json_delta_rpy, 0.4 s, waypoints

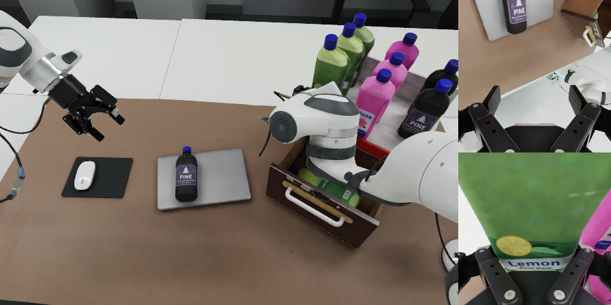R 709 -229 288, 79 -44 -42, -46 -88 6, 81. L 494 338 317, -25 -65 -72, 12 -76 65, 88. Camera -4 -7 924, 60 6 -80, 8 -100 -1

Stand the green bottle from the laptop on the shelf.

{"right": {"position": {"x": 31.8, "y": -19.2, "z": -9.1}, "rotation": {"roll": 3.1, "pitch": -0.9, "yaw": -3.4}, "grip": 0.71}, "left": {"position": {"x": -11.8, "y": 35.1, "z": -10.1}, "rotation": {"roll": 6.0, "pitch": -3.6, "yaw": -0.9}}}
